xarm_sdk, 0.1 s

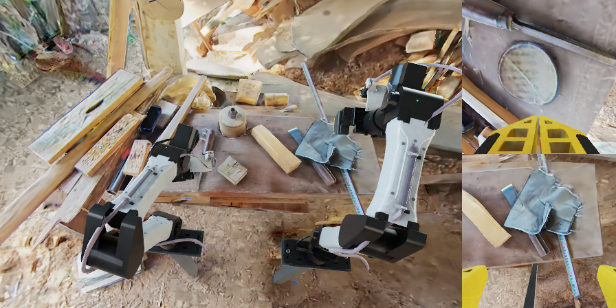R 277 -282 305, 46 -2 -89, -2 -100 2, 94. L 226 216 82, 37 11 -92, -90 -21 -39, 0. Camera -179 33 893, 50 3 -86, 9 -100 2
right.set_servo_cartesian([276.9, -281.5, 305.4, 179.0, -27.2, -0.4])
right.set_gripper_position(850)
left.set_servo_cartesian([225.5, 216.5, 82.4, -157.2, 0.9, -76.2])
left.set_gripper_position(0)

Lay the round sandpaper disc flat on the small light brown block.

right.set_servo_cartesian([277.0, -281.5, 305.6, 179.0, -27.3, -0.4])
left.set_servo_cartesian([224.1, 216.3, 80.1, -157.2, 0.9, -76.3])
